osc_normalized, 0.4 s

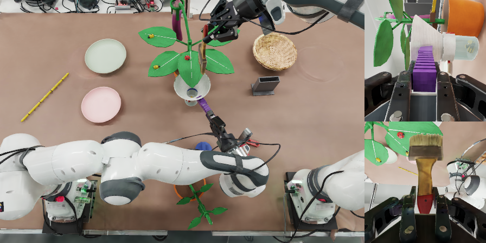R 395 -49 510, -12 72 -69, -99 -16 0, 30. L 267 -86 181, 89 47 1, 2 -1 -100, 23. Camera -84 17 1053, 35 1 -94, 0 -100 -1

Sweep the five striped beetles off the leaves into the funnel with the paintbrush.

[0.100, 0.348, -0.063, 0.004, 0.001, 0.073, 1.00, 0.050, 0.315, 0.006, -0.030, 0.030, 0.150, 0.99]
